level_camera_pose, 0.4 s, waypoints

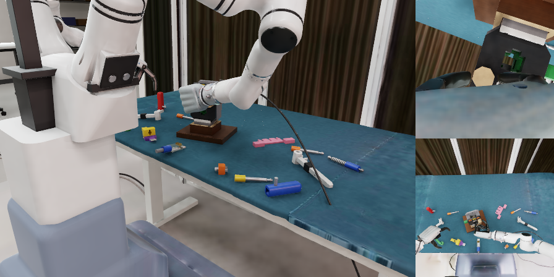R 3 250 992, 48 41 77, -87 30 39, 32, tips -10 96 122, -26 122 149, -24 69 86, -40 74 73, -55 78 62. L -234 223 1058, 22 87 -45, 90 0 44, 101, tips -10 68 142, 0 159 149, 10 72 83, 28 75 80, 45 79 71. Camera 377, 0 35 94, 100 0 0
R501562498548541577413530539032t500500500i500500500m500500500r500500500l500500500 L442556514522587455590500544101t500500500i500500500m500500500r500500500l500500500

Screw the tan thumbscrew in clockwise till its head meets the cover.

R501562498564531570435570529040 L442556514522587455590500544106
